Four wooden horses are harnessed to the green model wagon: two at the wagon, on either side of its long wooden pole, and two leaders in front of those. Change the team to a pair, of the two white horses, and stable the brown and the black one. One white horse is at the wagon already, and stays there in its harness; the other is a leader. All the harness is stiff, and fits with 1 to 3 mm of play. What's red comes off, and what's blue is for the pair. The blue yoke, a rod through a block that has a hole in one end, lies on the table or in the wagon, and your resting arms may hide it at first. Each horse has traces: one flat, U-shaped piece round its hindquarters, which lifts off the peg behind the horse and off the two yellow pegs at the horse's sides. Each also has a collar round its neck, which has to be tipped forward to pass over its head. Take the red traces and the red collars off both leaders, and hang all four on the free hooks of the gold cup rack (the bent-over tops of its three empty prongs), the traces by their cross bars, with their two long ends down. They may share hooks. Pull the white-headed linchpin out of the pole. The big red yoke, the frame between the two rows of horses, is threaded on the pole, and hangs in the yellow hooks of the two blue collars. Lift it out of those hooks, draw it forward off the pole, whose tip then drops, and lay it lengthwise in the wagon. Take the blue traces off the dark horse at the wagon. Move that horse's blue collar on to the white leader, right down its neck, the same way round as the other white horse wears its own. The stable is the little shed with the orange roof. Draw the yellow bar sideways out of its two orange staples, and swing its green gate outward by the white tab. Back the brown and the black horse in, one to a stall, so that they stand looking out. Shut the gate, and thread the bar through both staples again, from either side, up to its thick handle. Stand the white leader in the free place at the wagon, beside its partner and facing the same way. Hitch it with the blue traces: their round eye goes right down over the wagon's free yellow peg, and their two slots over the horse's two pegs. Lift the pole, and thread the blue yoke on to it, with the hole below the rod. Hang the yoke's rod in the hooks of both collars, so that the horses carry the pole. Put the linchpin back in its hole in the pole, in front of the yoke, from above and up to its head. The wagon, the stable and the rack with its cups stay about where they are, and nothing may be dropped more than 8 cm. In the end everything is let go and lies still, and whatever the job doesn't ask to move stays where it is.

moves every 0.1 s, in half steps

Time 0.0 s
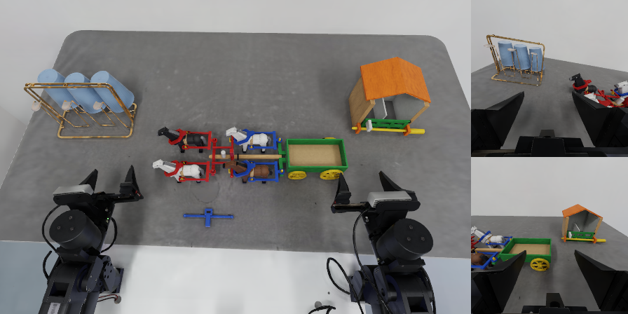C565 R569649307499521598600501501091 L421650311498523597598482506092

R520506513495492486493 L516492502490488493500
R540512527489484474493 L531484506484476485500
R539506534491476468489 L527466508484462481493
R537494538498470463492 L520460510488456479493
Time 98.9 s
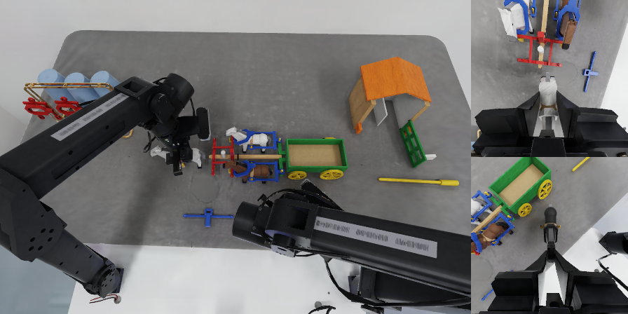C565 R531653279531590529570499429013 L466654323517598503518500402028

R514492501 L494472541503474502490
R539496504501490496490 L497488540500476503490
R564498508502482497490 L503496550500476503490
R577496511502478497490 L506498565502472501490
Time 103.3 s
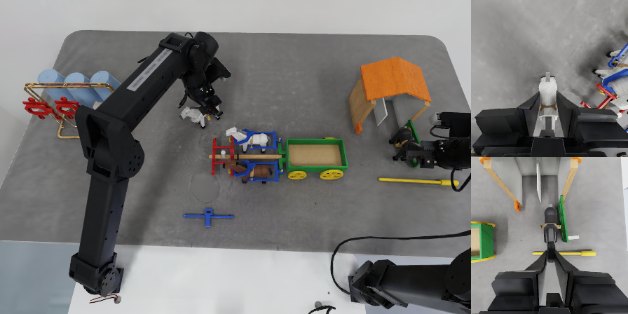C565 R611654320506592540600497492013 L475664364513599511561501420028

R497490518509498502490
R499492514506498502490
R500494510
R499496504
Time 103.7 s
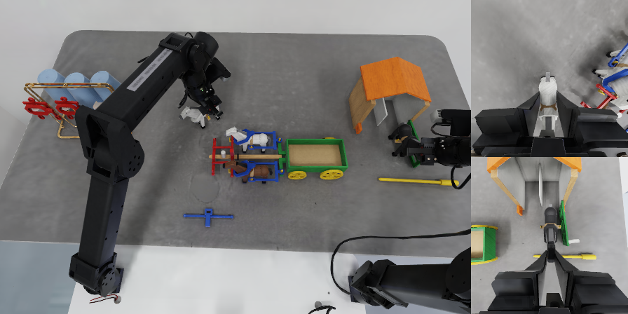C565 R610653321505590542600498493013 L475664364513599511561501420028

hold
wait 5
R502500521 L498510499
R503500542501500498490 L498522499
R505502556 L500520500
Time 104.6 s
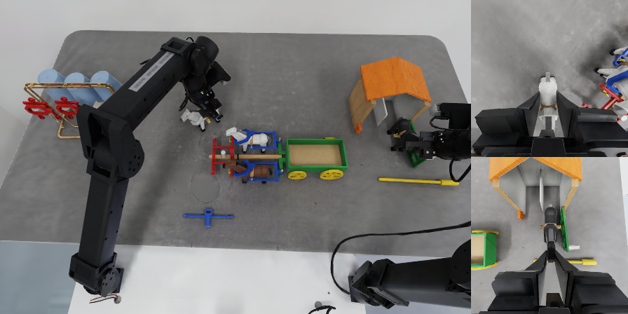C565 R610653327504590543600498495013 L475667363512599510561500420028

R507500560 L500510503
R507500560 L499502504
R505500559
R505500559
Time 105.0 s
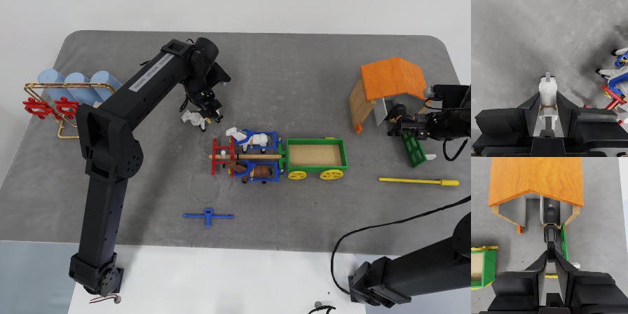C565 R611653339504590544600498495013 L475668363513599511561501420028

R507502558
R507504548
R507506538
R506506532
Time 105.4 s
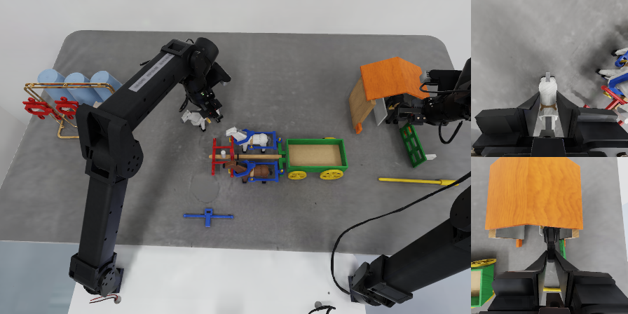C565 R612653349505590544600498495013 L475668364513599511561501421028

R506504529
R505504516
R505506506
R503508502
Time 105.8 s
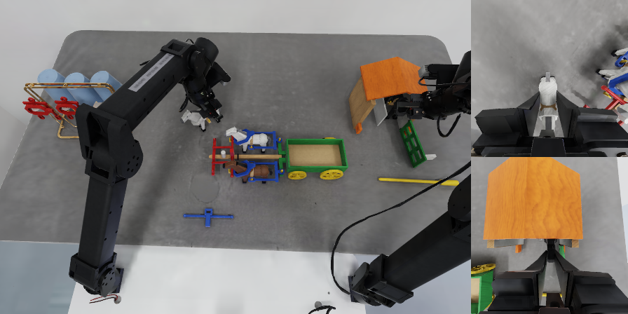C565 R612653352505590544600498494013 L475668364513599511561501421028

R503514502
R504518501
R504518501
R503518500
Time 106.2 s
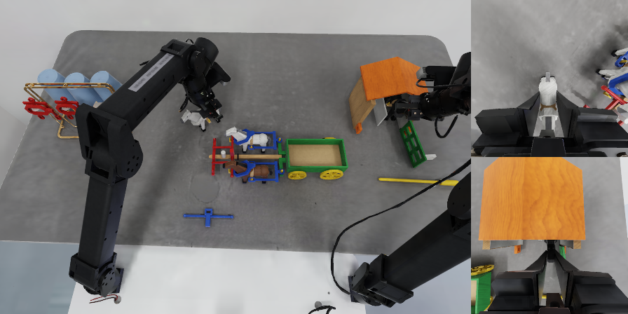C565 R612655352504590543600498494013 L475668364513599511561501421028

R504520501
R504518501
R503516500
R503514500
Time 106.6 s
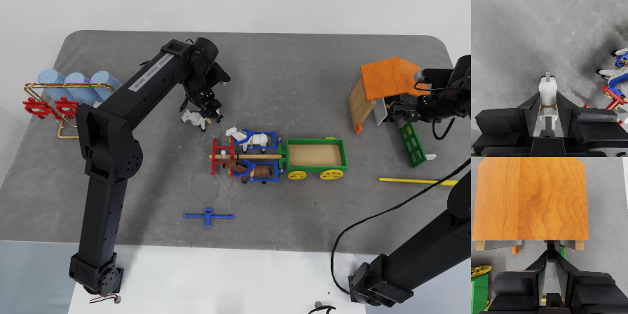C565 R612657352504590543600498494013 L475668364513599511561501421028

R503512500
R503508500
R503506500
R503508500
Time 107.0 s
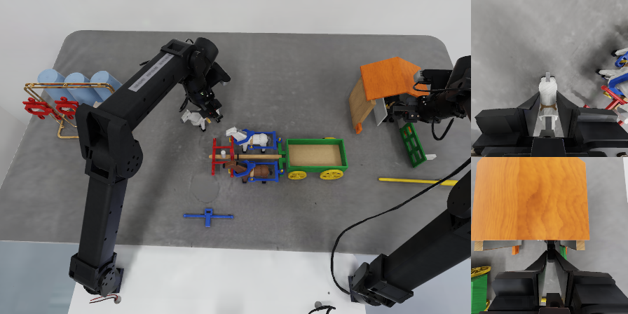C565 R612658353505590544600498494013 L475668364513599511561501421028

R504506498
R503506500
hold
hold
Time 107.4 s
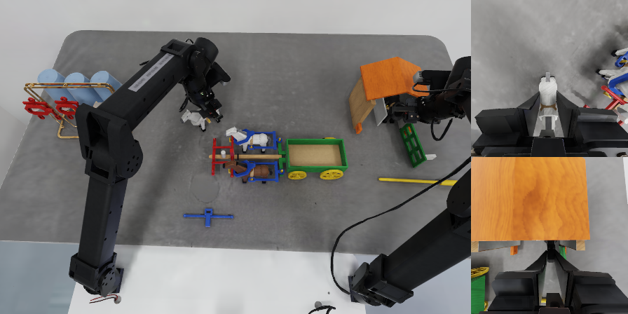C565 R613658353505590543600497494013 L475668364513599511561501421028

hold
hold
R500500500500500500514 L500500500500500500514
R500500500500500500514 L500500500500500500512
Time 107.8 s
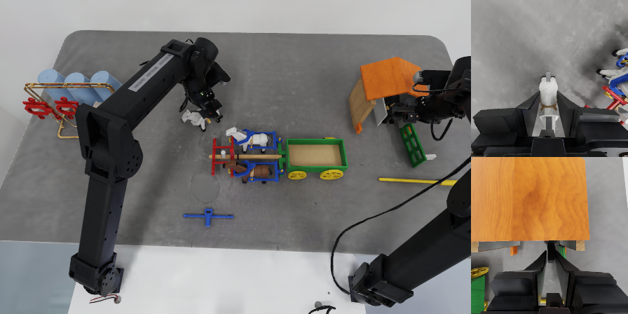C565 R613658353506590543600497494019 L475668364513599511561501421035

R498500499499500502511 L501500498500500500508
L505500496
L504498498
L504498498
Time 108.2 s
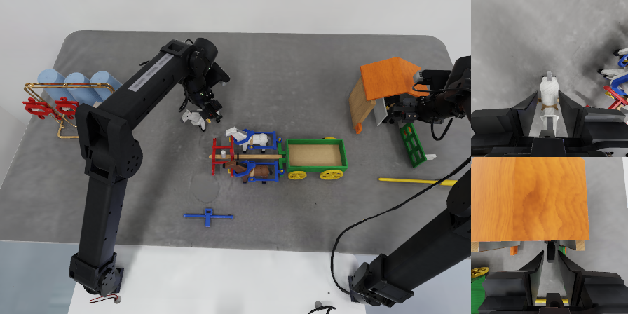C565 R613658353506590543600497494025 L475668364513599511561501421039

L504498498
L504498498
hold
R500486493 L498472496
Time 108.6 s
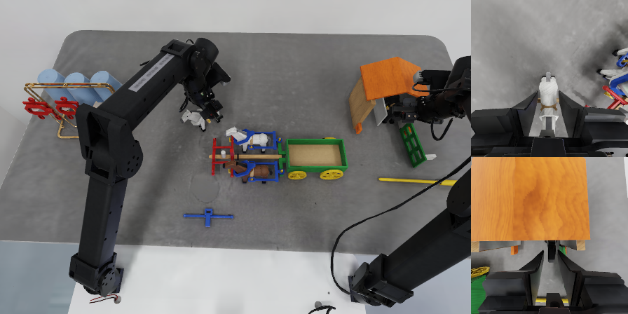C565 R612658352505590542600497494025 L475667364513599511561501421039

R500474487 L493446492
R499464482 L502440494495484494500
R498458483 L508446496488470489500
R494470485501496498500 L512466494485460486500
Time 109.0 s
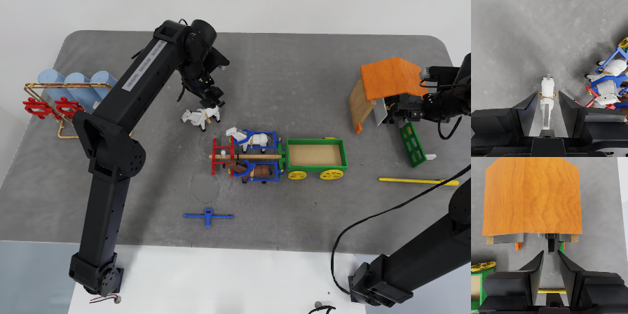C565 R612652350505590543600498493025 L477655364517598512569497428039

R488482489501492498500 L508482489482458487500
R460492490498482499500 L509486492487462488500
R434496488497472498500 L508486493488466489500
R430498490498472499500 L504490495490472490500
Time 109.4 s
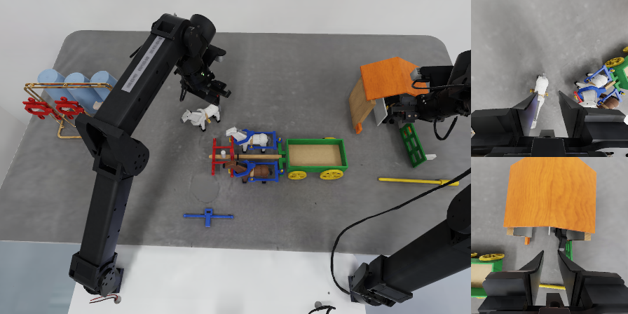C565 R604651348501591542600497504025 L479652363521597509583487445039

R433498489500470497500 L504490495490472490495
R431498488498470496500 L504492495489470492495
R436496492500472497500 L504488495490474493500
R433498489498472499500 L503490492490474490500
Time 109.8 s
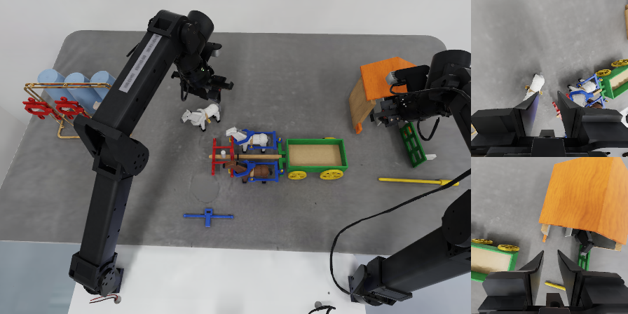C565 R592650347494591541598496522025 L480650361525596507590479461035

R430500487500470497500 L504496491487472490500
R436498489500472497500 L504494495492472491500
R434498491498470499500 L504490495490472493500
R431498488497470498500 L504490495488472493500
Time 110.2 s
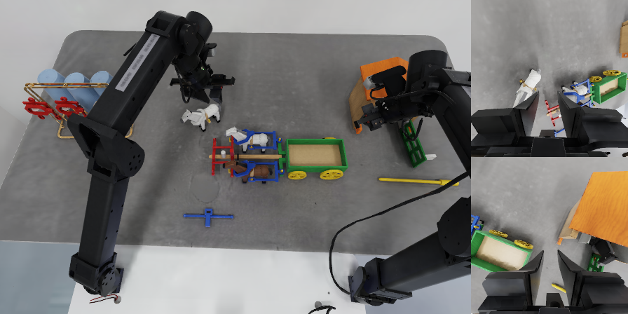C565 R579650345488592538592496539025 L481648360529595505594472478035

R434498488497472498500 L502494494486476495500
R434498488500472497500 L500500490484474495495
R431498488500470497500 L500502490484472495495
R437498487500472497500 L499500492486474495500
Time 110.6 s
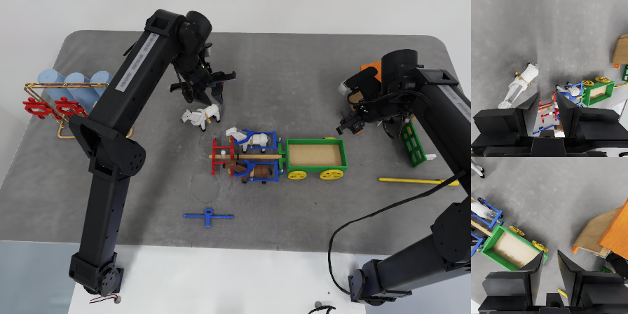C565 R566650344482592534583495555025 L482648357532595501595468496030

R434498488498472499500 L499496492486474495500
R431498488498470499500 L500494493485472494500
R436496489498472499500 L499498492485476496500
R436500489498472499500 L497500488484476498500
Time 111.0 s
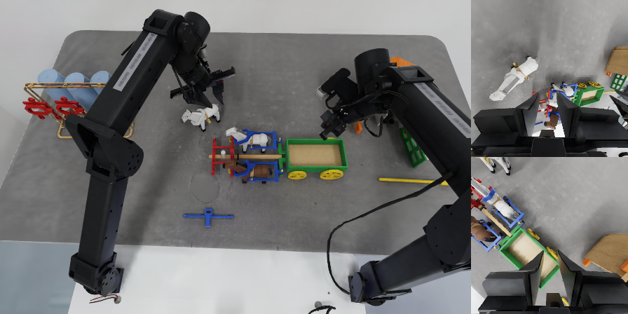C565 R553650342477593530572495569025 L483647356535593497593465513030

R431500488498470496500 L498500486482474497500
R436500489498472499500 L498498489485476496500
R436500489497472498500 L497500490485474496500
R433498489497470498500 L498500489485472496500
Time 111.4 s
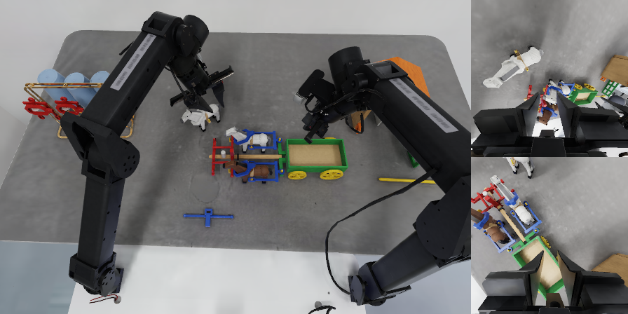C565 R540650341474593524559496581025 L483647352538592493589466531030

R437500487500472497500 L497500490488474496500
R438500486498472499500 L497500490488474496495
R434500488497470498500 L497502490485472496495
R438500489497472498500 L497504490487474498500
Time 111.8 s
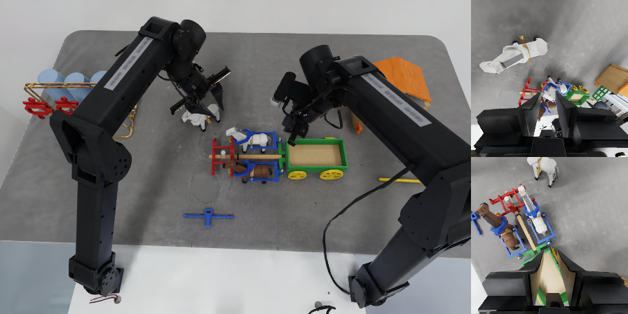C565 R527650339471594518543496590025 L484647349542590491581467548026

R435500486497472498500 L497504488487474498500
R432500487497470498500 L498504486485474496500
R438500486498472499500 L498504489487476498500
R436502485497470498500 L497506488485474496500
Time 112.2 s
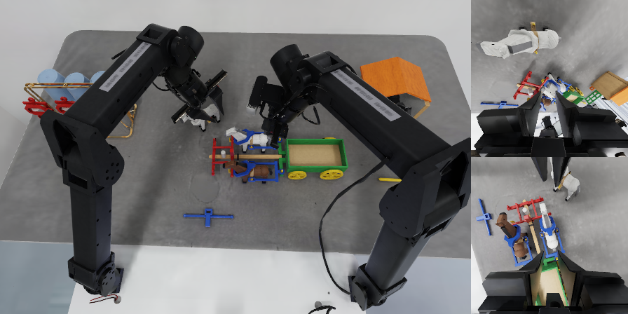C565 R514650338469594512526496596025 L484648346545588489572471563026

R432500487497470498500 L494508485484472498500
R439502484497472498500 L494506488487476498500
R470502487496482499500 L495508484482474497500
R495502494497494500500 L495512476478468496500
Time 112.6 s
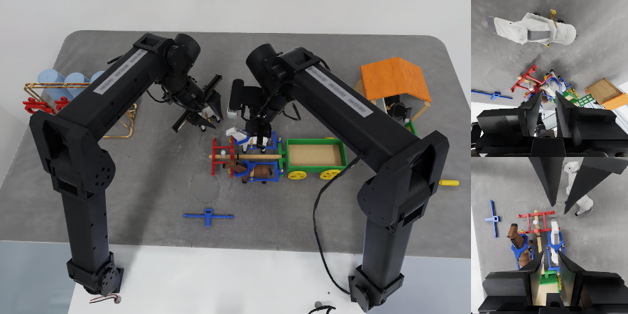C565 R505650336469595507513497599025 L484650342549586487560477576026

R502502497 L493516472475464496500
L493518472475464496500
L492520474477466498500
L492520477478470499500
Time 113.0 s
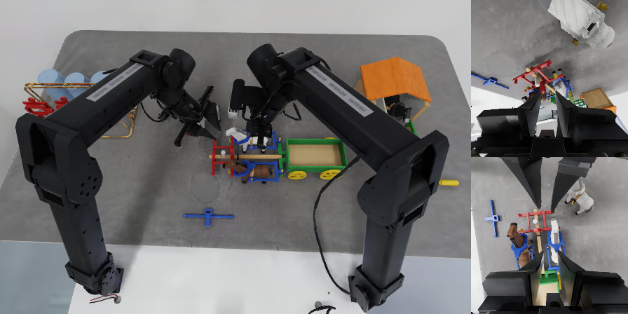C565 R505650336469595506513498599025 L483654336554583484543489590026

L493514482483476500500
L494512485487482500500
L492512487490486500500
L492512487490488500500
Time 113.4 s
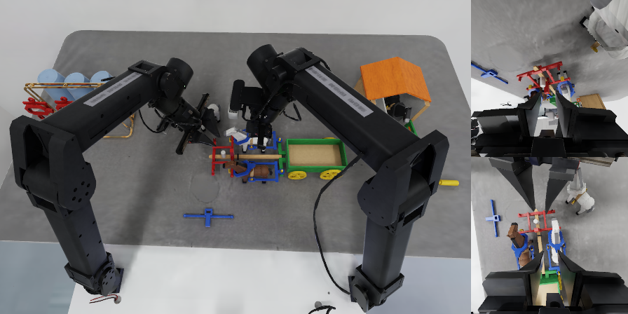C565 R505650336469595506513498599025 L482656332557581483533497594026

L493510490493488500500
L493510490493488500500
L493510490493490500500
L492510491493490502500
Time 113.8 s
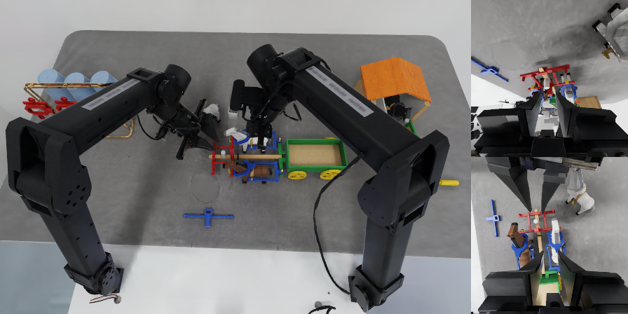C565 R505650336469595506513498599025 L482658330558579483527501596026

L494506495496494502500
L496502499
L494502501
L496502499
L494502498
L494502498
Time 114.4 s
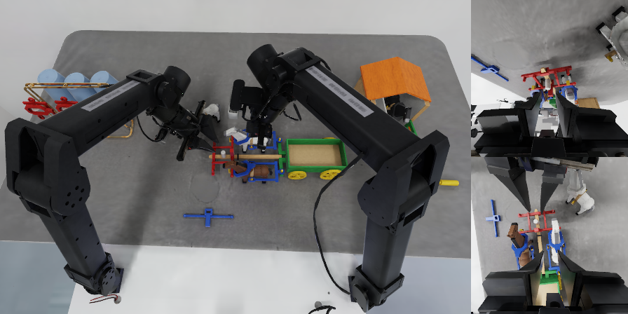C565 R505650336469595506513498599025 L482658330558579483526502597026

L494502501
hold
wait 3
L508512496
L516520495
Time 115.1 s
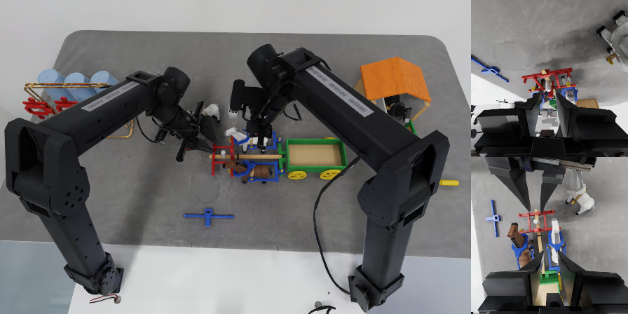C565 R505650336469595506513498599025 L482659329558580483525502597026

L521520496
L518518499
L514518498
L514516498
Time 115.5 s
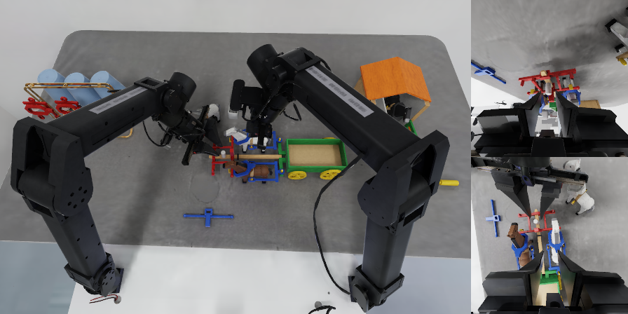C565 R505650336469595506513498599025 L484662329558580483525502597026

L514516498
L510512500
L508510499
L508510499
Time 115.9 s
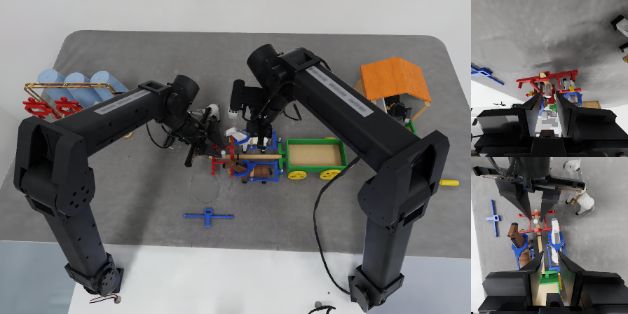C565 R505650336469595506513498599025 L486664328558580483525502597026

L508510499
L508510499
L506506499
L506504499
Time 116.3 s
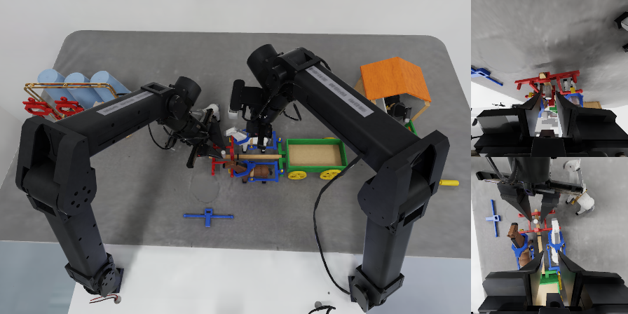C565 R505650336469595506513498599025 L486665328558580483525502597026

L504504501
L503504500
L503502500
hold
L503502500500500500474
L503502500500500500474
L500502500500500500488
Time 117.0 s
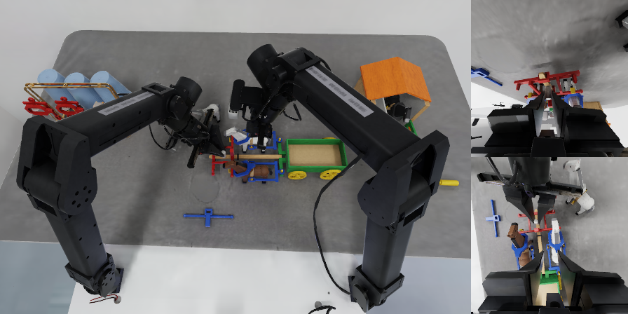C565 R505650336469595506513498599025 L487665328558580483525502597012

L500500500500500500489
L500500500500500500489
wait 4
L500496500
L500490500
L500484500
L500480500
L500478500
